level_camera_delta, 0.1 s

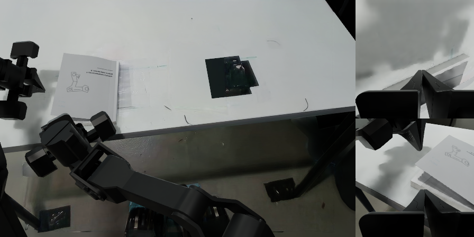R -255 589 385, -52 39 76, 81 -6 58, 0. L -341 581 500, 30 89 35, 8 -39 92, 0. Camera 622, 1 81 58, 100 -2 0

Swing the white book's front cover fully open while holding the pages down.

R496500500501500499500 L500500500
